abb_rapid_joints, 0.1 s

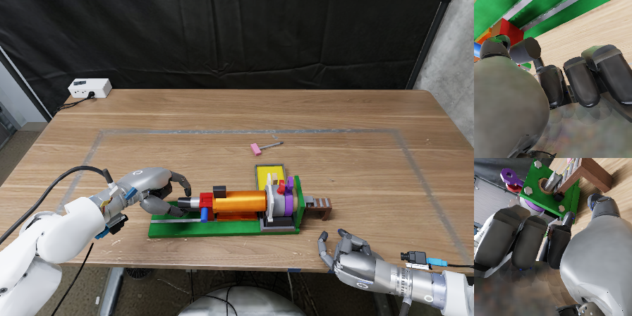R joints -96 -68 -10 -108 -146 -27 -31, 359 -206 49, 97 18 -15, 17 -98 -6, 28, tips -57 -146 227, -54 -182 226, -27 -140 130, -8 -146 121, 9 -152 116. L joints 81 26 -4 -123 43 -11 -28, 418 149 82, 1 -42 -91, 100 4 0, 40, tips -62 147 219, -62 197 219, -28 152 127, -8 158 118, 9 162 111. Camera 64 4 642, 67 3 -74, 2 -100 -2
T_ROB_R: MoveAbsJ [-96.4,-68.2,-10.2,-107.9,-146.4,-26.7,-31.1], vmax, fine, tool0;
T_ROB_R: g_MoveTo 28.1;
T_ROB_R: Set_thumb [-56.8,-146.1,227.4];
T_ROB_R: Set_index [-53.7,-181.7,226.1];
T_ROB_R: Set_middle [-27.4,-139.9,130.5];
T_ROB_R: Set_ring [-7.8,-146.3,121.5];
T_ROB_R: Set_little [8.7,-151.8,116.1];
T_ROB_L: MoveAbsJ [81.3,26.5,-3.7,-123.0,43.1,-11.1,-27.7], vmax, fine, tool0;
T_ROB_L: g_MoveTo 39.5;
T_ROB_L: Set_thumb [-62.5,146.9,219.1];
T_ROB_L: Set_index [-62.5,196.8,218.9];
T_ROB_L: Set_middle [-27.8,151.9,126.8];
T_ROB_L: Set_ring [-8.5,157.5,117.9];
T_ROB_L: Set_little [9.2,162.2,111.3];

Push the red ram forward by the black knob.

T_ROB_R: g_MoveTo 30.3;
T_ROB_R: Set_thumb [-56.4,-146.8,227.2];
T_ROB_R: Set_index [-53.7,-181.5,226.0];
T_ROB_L: MoveAbsJ [81.4,26.6,-4.3,-124.2,42.6,-10.6,-28.8], vmax, fine, tool0;
T_ROB_L: g_MoveTo 42.2;
T_ROB_L: Set_thumb [-62.3,147.3,219.0];
T_ROB_L: Set_index [-62.3,196.3,218.9];
T_ROB_L: Set_middle [-27.9,151.9,126.7];
T_ROB_L: Set_ring [-8.5,157.6,117.8];
